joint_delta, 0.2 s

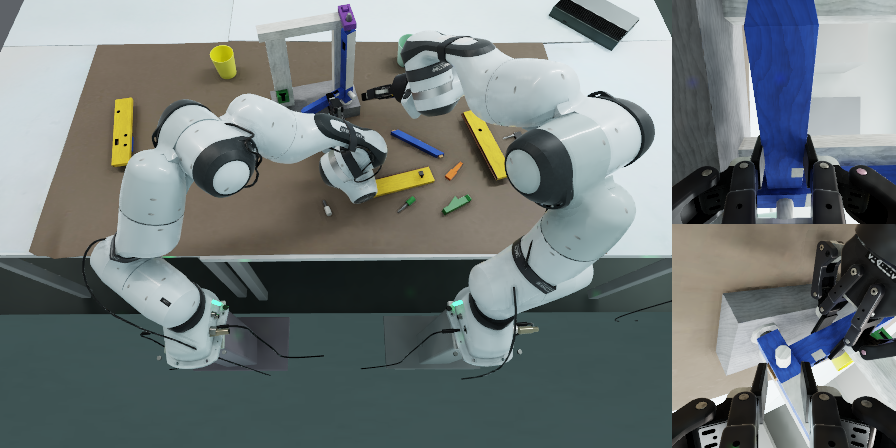R joints 11 6 11 -127 86 152 106, 576 -97 132, 36 68 -63, -50 72 49, 27. L joints -40 36 -20 -112 116 91 125, 592 15 96, 96 28 2, -2 -2 100, 33. Camera -226 3 1034, 40 0 -92, -1 -100 0

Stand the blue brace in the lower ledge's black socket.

R498484483488302482610501 L500503499505501503500468
